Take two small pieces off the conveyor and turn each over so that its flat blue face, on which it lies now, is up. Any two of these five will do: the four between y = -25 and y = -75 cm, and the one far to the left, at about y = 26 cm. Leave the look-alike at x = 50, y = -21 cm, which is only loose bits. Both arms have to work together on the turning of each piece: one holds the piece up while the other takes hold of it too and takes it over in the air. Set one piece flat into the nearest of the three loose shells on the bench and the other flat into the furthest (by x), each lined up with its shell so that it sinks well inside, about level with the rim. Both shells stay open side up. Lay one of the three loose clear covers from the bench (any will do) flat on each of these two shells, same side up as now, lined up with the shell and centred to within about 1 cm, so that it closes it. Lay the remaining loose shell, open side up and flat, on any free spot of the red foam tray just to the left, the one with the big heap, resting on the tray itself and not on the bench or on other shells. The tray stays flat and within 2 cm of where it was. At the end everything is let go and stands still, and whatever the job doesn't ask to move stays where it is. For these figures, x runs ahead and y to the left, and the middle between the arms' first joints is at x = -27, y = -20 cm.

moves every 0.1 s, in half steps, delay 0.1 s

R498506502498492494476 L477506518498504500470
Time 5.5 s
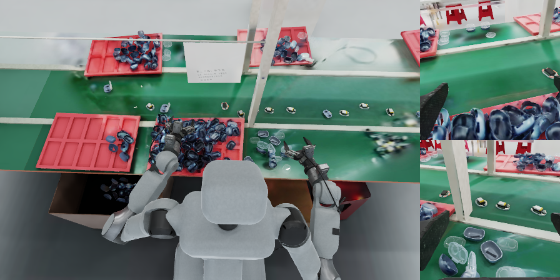C562 R601758393478524595597499523101e608770236 L465762426515527595599502484100e402772285

R498510506495482488476 L453512534496508500470
R505514508493480487483e575446510 L429514544496506502479e437430513
R508512505495490492500e556450502 L452508530496502502494e443434515
R504516504495488492500 L454510530496504504500
R500516504493482489500 L455514536494508500500
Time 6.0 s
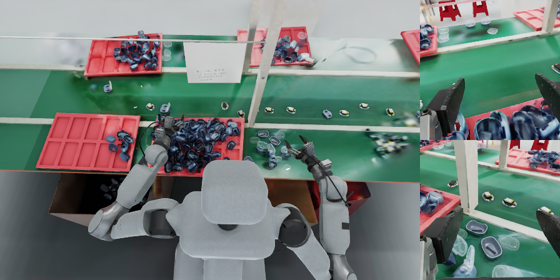C562 R600759394468530590593493536077e620762238 L456764432521530593597502477071e392762287

R507516507493482487500 L431516546494506502500
R506510506497490490500e539460511 L452506530e469452515
R506512506497488490500e541456513 L452510530496502500500e471450516
R500516504493482489500 L453518536492508503500
R507516507493482487500 L435518545492506503500
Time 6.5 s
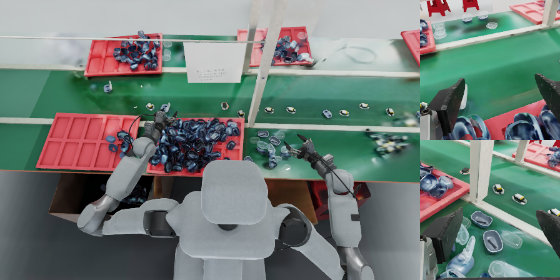C562 R599762395458537583586486550077e631752243 L445767441527534590596501471071e386752290

R504510506497488492500 L452510530
R504512506495488492500 L454514530494504502500e490474521
R500516506493482489500 L453520536492508503500e488472531
R503514510495480486500 L433518545492506503500
R505510508497490492500 L456512530494504502500
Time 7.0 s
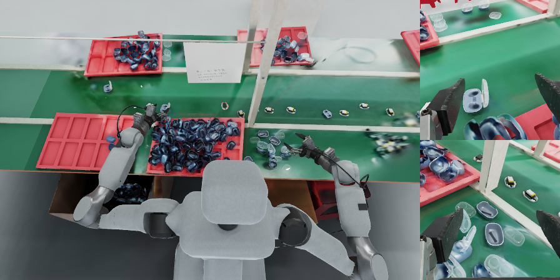C562 R599765396450545574575480563077e640744251 L432771449532540586593501464071e383746297

R505510508497490492500 L454514532494502502500
R500514506495482488500 L455522536490508503500
R503514510495480486500 L439526543488506503500e504484552
R505510508497488492500 L456512532492502503500e501482536
R503510508495488492500 L458516529490502505500
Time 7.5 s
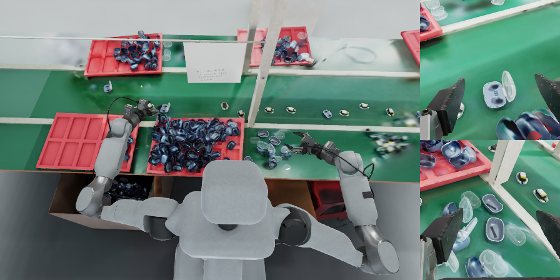C562 R599768398444552565563476573077e646736260 L421776457536547580591500459071e384744307

R500514506495482488500 L455526536486506505500
R503514510495480486500 L441528545486506505500
R505512508495488490500 L458516531492502503500
R503512508497488490500 L462522529486502505500
R498516506495480488500 L462538531479506510500e524470576
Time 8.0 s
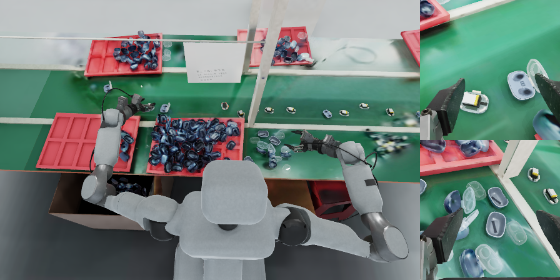C562 R599771399441560555550474583077e651726270 L411783465537558573589500454071e388742320

R501516508495480486500 L457534540481504510500e529464584
R505518512495476484500 L459542533475502514500
R501524512493470483500 L468554531469500516500
R505530516490470479500 L484552525469500516500
R505534512490470479500 L487552517469498518500
